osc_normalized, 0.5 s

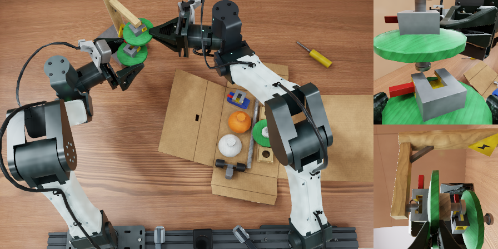R 484 111 222, 14 99 -1, -1 0 -100, 8. L 456 175 174, 51 -86 -2, -86 -51 2, 78. Camera 20 2 890, 32 4 -95, -1 -100 -5

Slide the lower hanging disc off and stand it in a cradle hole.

[-0.002, 0.001, -0.002, -0.001, 0.005, 0.000, 0.35, -0.116, 0.096, -0.016, 0.001, -0.003, -0.004, 0.24]
